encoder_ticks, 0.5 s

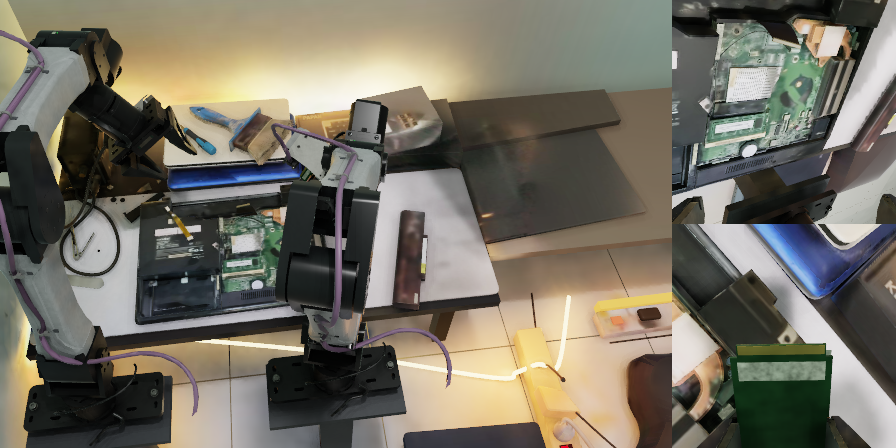R joints -17 75 42 -26 -27 -63, 312 -196 113, 56 29 -77, 71 -64 28, 29. L joints -8 102 92 -79 35 -22, 312 35 198, -8 -57 -82, 26 -80 53, 59. Camera -380 -131 952, 58 -8 -81, -12 -99 0
1854,2903,2524,1751,1746,1333,29,1954,3213,3098,1144,2448,1794,59

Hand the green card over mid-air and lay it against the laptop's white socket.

1872,2835,2373,2057,1579,1309,0,1945,3362,3174,1125,2659,1754,58
